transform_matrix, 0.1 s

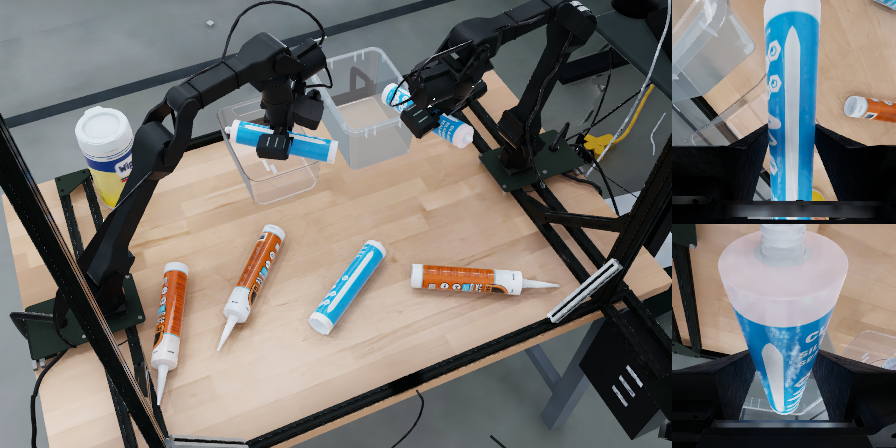R 43 -253 203, 36 7 -93, -29 96 -4, 46. L 146 30 161, 5 -9 -99, -83 55 -9, 47. Camera -843 352 1225, 56 -25 -79, -40 -91 0
right matrix: -0.888 -0.287 0.359 0.043 -0.281 0.957 0.070 -0.253 -0.364 -0.038 -0.931 0.203; gripper: 0.046
left matrix: -0.555 -0.830 0.053 0.146 -0.831 0.550 -0.088 0.030 0.043 -0.093 -0.995 0.161; gripper: 0.047

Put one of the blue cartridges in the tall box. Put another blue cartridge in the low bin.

right matrix: -0.930 -0.242 0.275 0.078 -0.251 0.968 0.003 -0.247 -0.267 -0.067 -0.961 0.204; gripper: 0.032
left matrix: -0.660 -0.747 0.078 0.176 -0.750 0.653 -0.102 0.038 0.025 -0.126 -0.992 0.165; gripper: 0.032
